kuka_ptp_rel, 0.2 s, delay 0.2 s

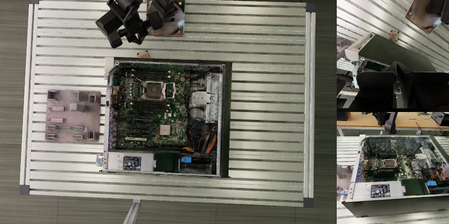R joints -51 65 70 -87 -20 109, 160 -102 214, 36 11 -93, -35 93 -2, 0. Camera 467 -20 1399, -5 0 -100, 6 100 0

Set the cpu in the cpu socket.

PTP_REL {A1 0.83, A2 -0.06, A3 -10.26, A4 10.73, A5 0.46, A6 2.85}
